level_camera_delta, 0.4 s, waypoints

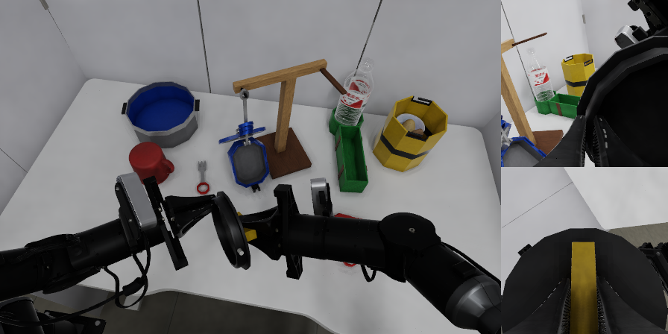R -7 459 180, -89 38 26, 16 79 -59, 16. L -65 452 216, 89 10 45, 43 15 -89, 5. Camera 716, 0 85 53, 100 0 0

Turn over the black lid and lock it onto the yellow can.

R500502500499499500484 L499499500499500500521
